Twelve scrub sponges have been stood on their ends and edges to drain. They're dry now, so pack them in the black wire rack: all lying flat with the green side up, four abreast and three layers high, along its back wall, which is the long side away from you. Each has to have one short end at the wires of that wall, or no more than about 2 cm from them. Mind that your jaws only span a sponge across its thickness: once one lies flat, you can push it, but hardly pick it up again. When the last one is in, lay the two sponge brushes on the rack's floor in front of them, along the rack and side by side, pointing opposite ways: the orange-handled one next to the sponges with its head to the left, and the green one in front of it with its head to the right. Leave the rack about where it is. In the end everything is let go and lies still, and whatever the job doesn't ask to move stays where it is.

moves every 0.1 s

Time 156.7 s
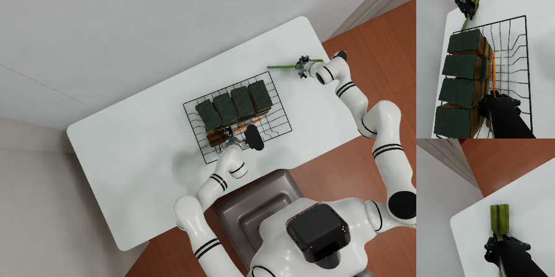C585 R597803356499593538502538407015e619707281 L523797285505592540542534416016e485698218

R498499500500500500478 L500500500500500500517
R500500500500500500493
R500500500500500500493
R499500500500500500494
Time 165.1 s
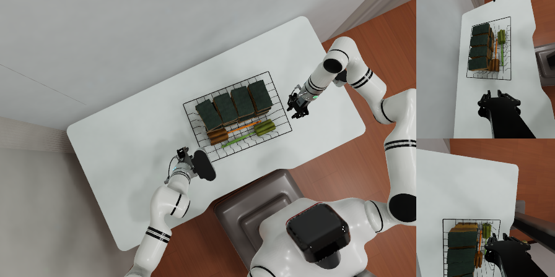C585 R575759297490596473544480412025e623689288 L481758262505592540542534416026e457666182

R511499504
R509499503
R508499503e508493501
R507499502e508493501
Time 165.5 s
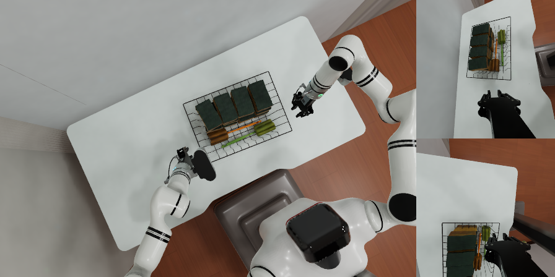C585 R579759298490596473544480413025e626688288 L481758262505592540542534416026e457666182

R507498504
R508499503
R506499502
R502499501
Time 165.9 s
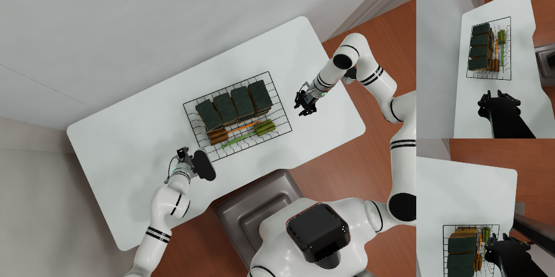C585 R581759299490596473544480412025e627687288 L481758262505592540542534416026e457666182

R500500500
hold
hold
hold
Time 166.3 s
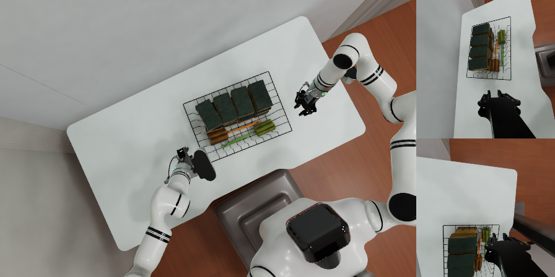C585 R581759299490596473544480412025e627687288 L481758262505592540542534416026e457666182

hold
hold
hold
hold
